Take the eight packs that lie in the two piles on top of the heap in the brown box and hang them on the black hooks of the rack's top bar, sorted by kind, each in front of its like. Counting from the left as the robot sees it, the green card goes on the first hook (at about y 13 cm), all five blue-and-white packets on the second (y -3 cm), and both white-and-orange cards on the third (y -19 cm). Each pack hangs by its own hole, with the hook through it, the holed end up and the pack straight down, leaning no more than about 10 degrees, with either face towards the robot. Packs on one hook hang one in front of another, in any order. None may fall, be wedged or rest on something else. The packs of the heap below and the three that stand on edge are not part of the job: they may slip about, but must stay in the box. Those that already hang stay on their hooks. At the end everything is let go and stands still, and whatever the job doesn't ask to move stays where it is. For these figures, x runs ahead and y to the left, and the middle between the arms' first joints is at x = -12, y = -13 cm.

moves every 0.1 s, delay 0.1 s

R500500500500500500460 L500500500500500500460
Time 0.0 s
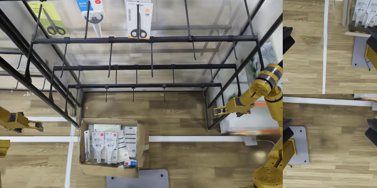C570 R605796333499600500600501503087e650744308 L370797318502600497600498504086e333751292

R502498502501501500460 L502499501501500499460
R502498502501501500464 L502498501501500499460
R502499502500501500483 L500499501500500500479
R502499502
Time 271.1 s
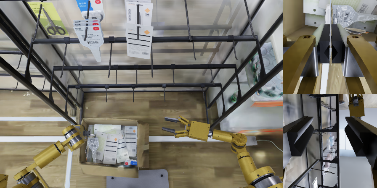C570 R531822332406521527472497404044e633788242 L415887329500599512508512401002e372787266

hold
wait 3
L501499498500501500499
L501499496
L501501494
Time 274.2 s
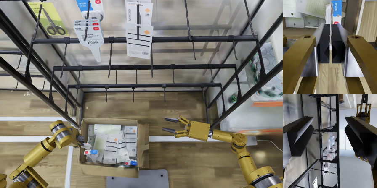C570 R531822332406521527472497404044e633788242 L414863312507599493499493400002e366785268

L496492495495501499499
L496495491496501499499
L494496490
L493497488498499500499
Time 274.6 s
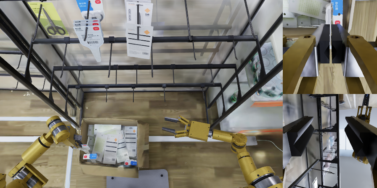C570 R531822332406521527472497404044e633788242 L412860309508599488497488401002e365784270

L496498491
L496498491
L495499488
L494499486
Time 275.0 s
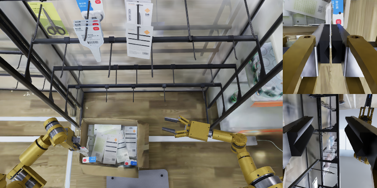C570 R531822332406521527472497404044e633788242 L410859304508599486498486401002e363785267

L495499488
L494500488
L494500487
L495500489
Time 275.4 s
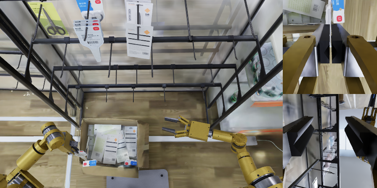C570 R531822332406521527472497404044e633788242 L408859299508599486498486401002e361786263

L498501490
L499501489
L499500493
L500500497
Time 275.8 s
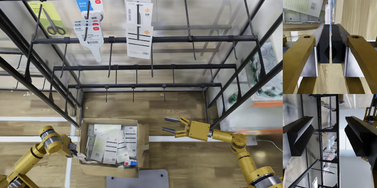C570 R531822332406521527472497404044e633788242 L407859297508599487499487401002e360786260

L500500501
L500500503
L500500508
L499500513
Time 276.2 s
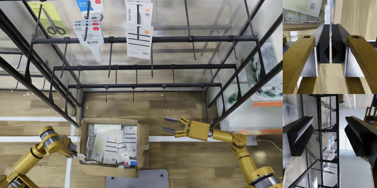C570 R531822332406521527472497404044e633788242 L407859298508599486499486401002e360786262

L500490519
L500480523
L501465524
L501455522
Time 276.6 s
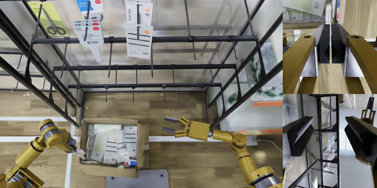C570 R531822332406521527472497404044e633788242 L406849305507599484499484401002e362784270

L503471516
L502490508
hold
hold
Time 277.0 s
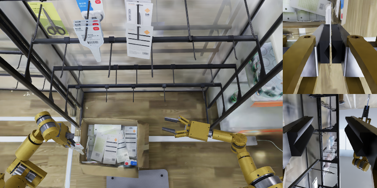C570 R531822332406521527472497404044e633788242 L407844309508599486498486401002e365782275

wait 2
L504503502e501500500
L513511507501500498499e504501499
L524521512503500497499e508503497
L531530517504500497499e511504496
L536537519505501497499e515505495
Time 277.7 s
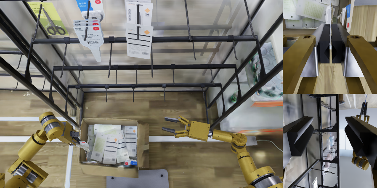C570 R531822332406521527472497404044e633788242 L417852314512599490498490400002e367783274

L538541521506501497499e516505493
L538543521508502497499e517505492
L534542519508504498499e516505492
L530538515508505499499e515504493
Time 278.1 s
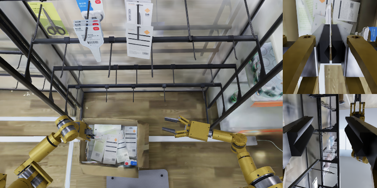C570 R531822332406521527472497404044e633788242 L432869324517599502495503400002e373785271

L526531513507505499499e513504493
L519523507505504499499e510503494
L511514504503502500499e506502496
L504506500e502501498
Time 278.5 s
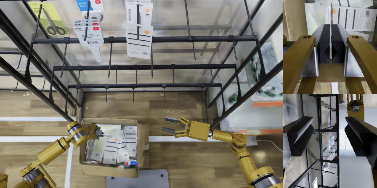C570 R531822332406521527472497404044e633788242 L441878329519598509490511401002e377786269

hold
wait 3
L500501500
L500502501501501499499
L499503501
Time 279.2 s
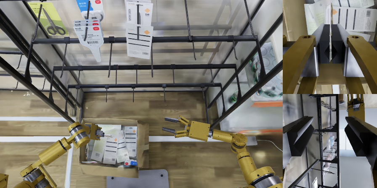C570 R531822332406521527472497404044e633788242 L442879329519598510489512401002e378786269

L497503500
L498502500
L499502500
L499503500
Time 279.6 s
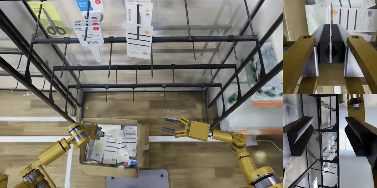C570 R531822332406521527472497404044e633788242 L441880329520598510488512401002e377786269

L500503500
L500503500
L500503500
L499502500
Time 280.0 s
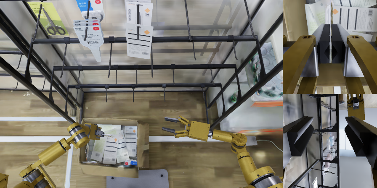C570 R531822332406521527472497404044e633788242 L441881329520598510489512401002e377786269

L500502500
L500503500
L499503500
L500502500
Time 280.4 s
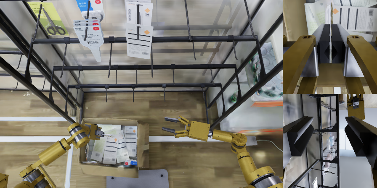C570 R531822332406521527472497404044e633788242 L441882329520598510489512401002e377786269

L500503499
L500503499
L500503500
L500500500
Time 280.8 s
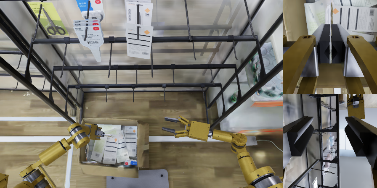C570 R531822332406521527472497404044e633788242 L441883329520598510489513401002e378786269

L500500500
L500500500
L500498500
L500498499
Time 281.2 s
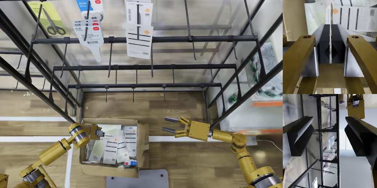C570 R531822332406521527472497404044e633788242 L441882329519598510489512401002e378786269

hold
hold
L500497502
L500494504
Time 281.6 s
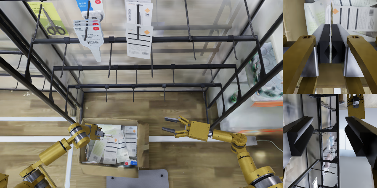C570 R531822332406521527472497404044e633788242 L440882329519598510488512401002e378786269

L501494509
L502495513
L501495515
L502495514
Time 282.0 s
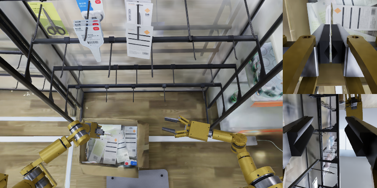C570 R531822332406521527472497404044e633788242 L441880333519598510488512401002e379785272

L501498511
L501500509
L500503505
L501504502
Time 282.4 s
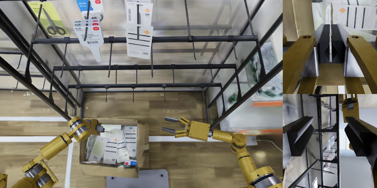C570 R531822332406521527472497404044e633788242 L441880336519598510488512401002e380784274

L500504497
L499503494
L499503490
L499504488
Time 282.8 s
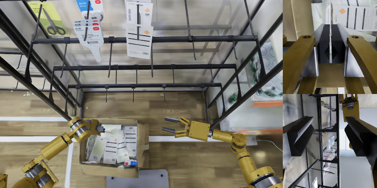C570 R531822332406521527472497404044e633788242 L442881335520598510488512401002e380784273

L499505486
L499505485
L499504489
L499502494
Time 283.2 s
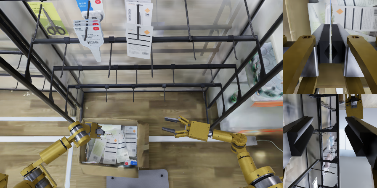C570 R531822332406521527472497404044e633788242 L441882331520597511488513402002e378786270

L500499496
L501496496499501500498
L502494496
L504493497500502500498
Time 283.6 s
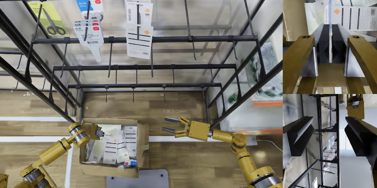C570 R531822332406521527472497404044e633788242 L441881329519598510487512402003e378786269

L504492496
L503492495
L502492494500501500498
L501492493
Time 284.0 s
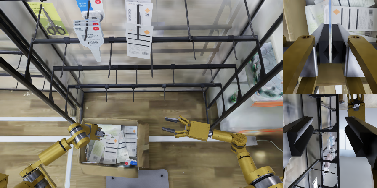C570 R531822332406521527472497404044e633788242 L442878328519598510485513402003e378786269

L501492492
L501491490
L501490489500499501498
L501484488498499502498
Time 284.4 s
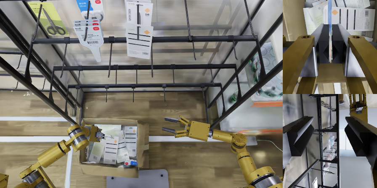C570 R531822332406521527472497404044e633788242 L442874324518598510486513402003e378786268

L503478488497499502498
L503476490496497501497
L501477490495496501497
L500480491495495502497
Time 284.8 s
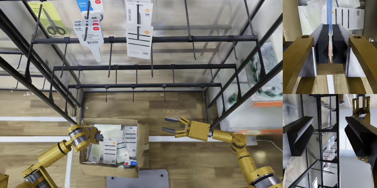C570 R531822332406521527472497404044e633788242 L441864319514599503491505401004e381786270

L501482492495495502497
L501484493495496502497
L500485495495496501500
L499488494495497501500
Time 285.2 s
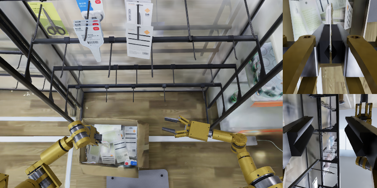C570 R531822332406521527472497404044e633788242 L440859314511599497497497400002e384785272

L498490493495498502500
L500492491495499501499
L501493490494500501499
L500495488496500501499
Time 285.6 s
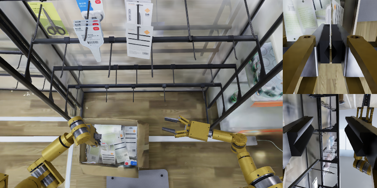C570 R531822332406521527472497404044e633788242 L440855310508599488499488401002e387784274

L501495488498500500499
L501496486
L501497490
L501498489
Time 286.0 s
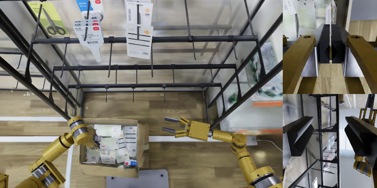C570 R531822332406521527472497404044e633788242 L440854306509599487498487401002e388784274

L501498487
L501498485
L501498486
L500499486
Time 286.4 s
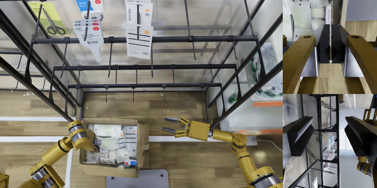C570 R531822332406521527472497404044e633788242 L440853301509599487499487401002e387785270

L500499485e496503494
L501500487e496502496
L499500489
L499500489
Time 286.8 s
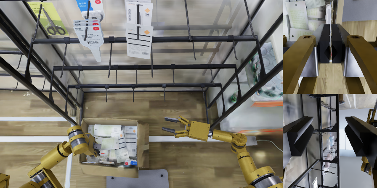C570 R531822332406521527472497404044e633788242 L440852296509599487499487401002e386786268

L500500493
L500501497
L500500501
L500500504
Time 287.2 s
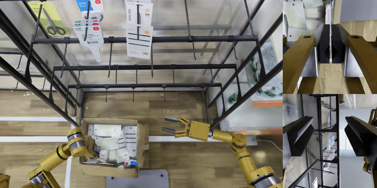C570 R531822332406521527472497404044e633788242 L440852294509599487499487401002e386787267

L500500509
L500500513
L500500509
L500489513
